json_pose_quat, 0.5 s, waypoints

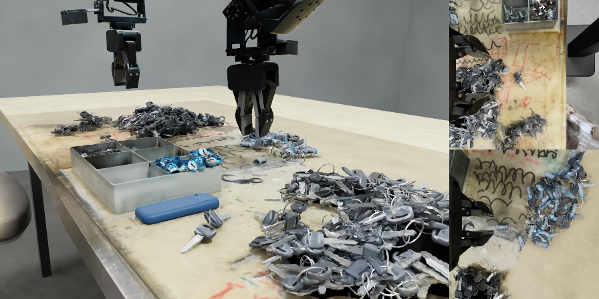R 471 -38 72, 4 -3 -100, 27 -96 4, 27. L 341 282 136, 0 -1 -100, 1 100 -1, 69. Camera 6 -637 226, 54 81 -25, 83 -55 1
{"right": {"position": [0.471, -0.038, 0.072], "rotation": [0.017, 0.990, 0.138, 0.019], "gripper": 0.027}, "left": {"position": [0.341, 0.282, 0.136], "rotation": [0.001, 0.002, 1.000, -0.005], "gripper": 0.069}}

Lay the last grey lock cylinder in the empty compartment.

{"right": {"position": [0.493, -0.041, 0.046], "rotation": [-0.003, 0.986, 0.165, 0.023], "gripper": 0.028}, "left": {"gripper": 0.070}}
